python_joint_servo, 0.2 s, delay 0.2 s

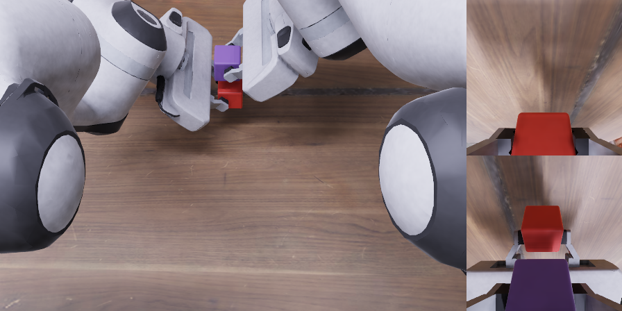R joints 6 44 6 -85 56 124 111, 698 -6 160, 0 75 -66, -100 1 1, 41. L joints -7 52 -4 -83 -59 126 -14, 697 11 87, 0 -75 -67, 100 0 0, 41. Camera 85 -11 795, 56 0 -83, 0 -100 0
right.servo_j([0.101, 0.774, 0.111, -1.489, 0.971, 2.171, 1.932])
right.gripper.move(0.041)
left.servo_j([-0.126, 0.909, -0.071, -1.441, -1.033, 2.198, -0.251])
left.gripper.move(0.041)

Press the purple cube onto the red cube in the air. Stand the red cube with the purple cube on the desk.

right.servo_j([0.092, 0.801, 0.115, -1.487, 0.975, 2.180, 1.899])
right.gripper.move(0.000)
left.servo_j([-0.126, 0.909, -0.072, -1.441, -1.033, 2.198, -0.251])
left.gripper.move(0.000)
